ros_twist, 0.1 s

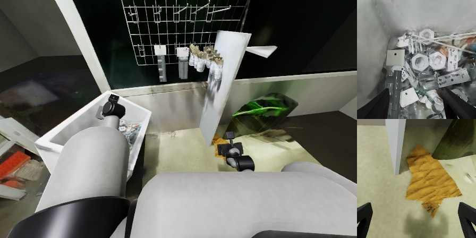R 419 -249 313, 73 -14 -66, -1 -98 20, 89. L 518 457 473, 54 38 -75, 5 -91 -42, 53. Base. Camera 63 61 918, 70 0 -71, 0 -100 0

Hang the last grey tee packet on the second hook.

right_twist: {linear: {x: 0.000, y: 0.000, z: 0.000}, angular: {x: 0.00, y: 0.00, z: 0.00}}
right_gripper: {position: 0.089}
left_twist: {linear: {x: -0.069, y: 0.205, z: -0.128}, angular: {x: 0.05, y: 0.33, z: 0.15}}
left_gripper: {position: 0.054}
cmd_vel: {linear: {x: 0.000, y: 0.000}, angular: {z: 0.00}}
